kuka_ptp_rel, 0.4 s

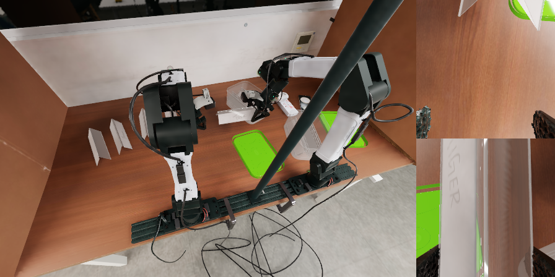R joints 11 100 75 -59 -28 -72, 319 -102 127, 1 49 -87, 100 -8 -3, 61. L joints -7 101 79 -62 26 75, 331 131 138, 4 -46 -89, -99 -11 2, 76. Camera -168 234 667, 59 -16 -79, -26 -96 0

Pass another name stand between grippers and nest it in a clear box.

R: PTP_REL {A1 -3.91, A2 -11.69, A3 -11.81, A4 5.26, A5 1.87, A6 11.40}
R: GRIP(56.9)
L: PTP_REL {A1 2.06, A2 -1.25, A3 -3.92, A4 6.77, A5 -1.57, A6 -9.90}
L: GRIP(76.4)
